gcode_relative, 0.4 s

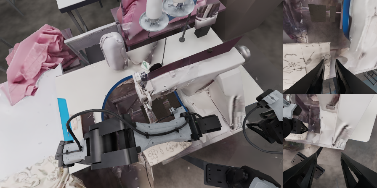R 202 -334 251, 22 20 -95, 64 -77 -2, 60. L 171 -147 59, 11 -19 -98, 49 -85 22, 28. Camera 92 13 712, 33 11 -94, 13 -99 -7

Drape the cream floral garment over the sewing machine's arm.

T1 G91 G1 X0.0 Y0.0 Z0.0 A0.0 B0.0 C0.0 S61.3
T2 G91 G1 X-9.7 Y5.0 Z51.5 A0.8 B0.4 C0.5 S29.9
